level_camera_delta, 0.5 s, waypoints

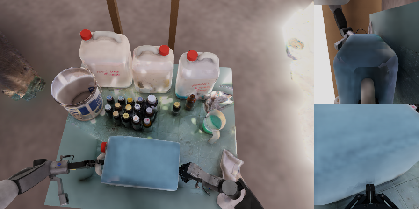R 95 1047 143, -76 52 38, 45 0 89, 0. L -247 987 158, 98 11 15, -11 99 1, 24. Camera 1109, 0 91 41, 100 0 0

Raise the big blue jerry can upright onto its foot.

R489499501500500501500 L483504504500498502476
